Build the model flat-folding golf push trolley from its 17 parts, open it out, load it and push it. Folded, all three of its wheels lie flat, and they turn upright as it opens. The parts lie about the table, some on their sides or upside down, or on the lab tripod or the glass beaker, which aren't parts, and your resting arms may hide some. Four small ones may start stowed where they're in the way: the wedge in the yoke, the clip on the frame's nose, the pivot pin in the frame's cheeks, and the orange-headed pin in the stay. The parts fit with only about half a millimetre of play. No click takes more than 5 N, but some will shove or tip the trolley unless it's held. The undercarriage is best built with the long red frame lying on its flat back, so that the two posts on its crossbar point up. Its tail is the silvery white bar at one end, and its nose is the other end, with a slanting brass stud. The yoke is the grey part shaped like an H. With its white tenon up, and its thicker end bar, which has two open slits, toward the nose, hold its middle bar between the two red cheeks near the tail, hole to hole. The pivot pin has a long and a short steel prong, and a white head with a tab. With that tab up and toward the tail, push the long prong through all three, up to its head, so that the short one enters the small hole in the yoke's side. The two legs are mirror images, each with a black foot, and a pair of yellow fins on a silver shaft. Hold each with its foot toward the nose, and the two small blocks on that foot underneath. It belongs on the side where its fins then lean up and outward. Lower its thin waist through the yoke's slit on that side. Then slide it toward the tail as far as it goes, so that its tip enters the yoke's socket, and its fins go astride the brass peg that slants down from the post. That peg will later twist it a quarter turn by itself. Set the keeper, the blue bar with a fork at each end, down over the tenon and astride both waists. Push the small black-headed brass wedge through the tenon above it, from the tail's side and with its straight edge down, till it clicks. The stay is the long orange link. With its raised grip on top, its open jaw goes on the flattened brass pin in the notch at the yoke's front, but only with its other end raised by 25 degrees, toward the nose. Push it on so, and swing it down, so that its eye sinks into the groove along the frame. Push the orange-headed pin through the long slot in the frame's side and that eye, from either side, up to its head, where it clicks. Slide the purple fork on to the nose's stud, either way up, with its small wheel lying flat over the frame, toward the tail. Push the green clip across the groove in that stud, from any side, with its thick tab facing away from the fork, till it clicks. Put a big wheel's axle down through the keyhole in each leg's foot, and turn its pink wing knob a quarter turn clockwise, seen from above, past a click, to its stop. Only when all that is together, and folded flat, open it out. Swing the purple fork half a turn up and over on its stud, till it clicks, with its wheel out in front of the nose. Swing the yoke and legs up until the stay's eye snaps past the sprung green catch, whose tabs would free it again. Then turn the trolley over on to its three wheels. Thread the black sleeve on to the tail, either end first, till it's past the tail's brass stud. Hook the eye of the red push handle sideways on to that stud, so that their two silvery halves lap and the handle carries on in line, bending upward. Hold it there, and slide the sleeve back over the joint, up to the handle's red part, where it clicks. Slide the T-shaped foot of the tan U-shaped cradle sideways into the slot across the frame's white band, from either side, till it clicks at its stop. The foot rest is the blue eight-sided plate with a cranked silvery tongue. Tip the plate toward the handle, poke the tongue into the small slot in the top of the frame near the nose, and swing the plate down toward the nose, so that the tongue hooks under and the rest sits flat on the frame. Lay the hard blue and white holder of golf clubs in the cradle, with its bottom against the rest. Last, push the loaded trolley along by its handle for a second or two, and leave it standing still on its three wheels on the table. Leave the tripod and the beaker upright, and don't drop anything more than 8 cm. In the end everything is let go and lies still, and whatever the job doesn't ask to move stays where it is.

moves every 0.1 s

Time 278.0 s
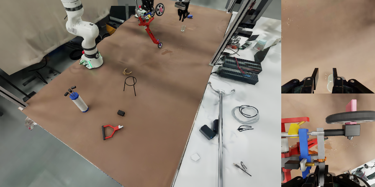C556 R523635557544586474575480563013e405550497 L607675604500600500436500577031e543553690

R506494502488476506490
R506493503488476507490
R506494503488476507490
R506494503488476506490
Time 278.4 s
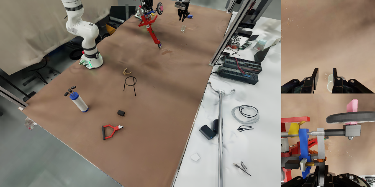C556 R524634558544586475548501588013e406550498 L607675604500600500436500577031e543553690

R506495502488476506490
R506495502488476506490
R507495503488476506490
R507495504488476506490
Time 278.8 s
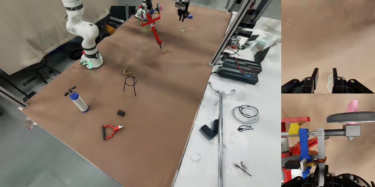C556 R525633559544586475512522597013e406550499 L607675604500600500436500577031e543553690

R507496503488476506490
R507496503488476506490
R506497503487476506490
R506498503487475505490
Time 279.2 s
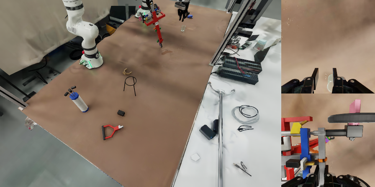C556 R527634560545586475473539588013e407550501 L607675604500600500436500577031e543553690

R507502502486476503490
R508505501485477501490
R508512502482478498490
R507515503482479495490
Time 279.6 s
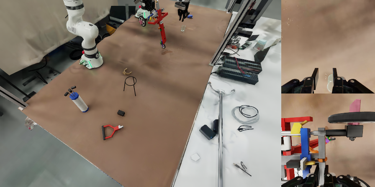C556 R528639560552581471446557562013e408551504 L607675604500600500436500577031e543553690

R507523502480482491490
R507529501479484489490
R508536503480489484490
R507539504482493481490
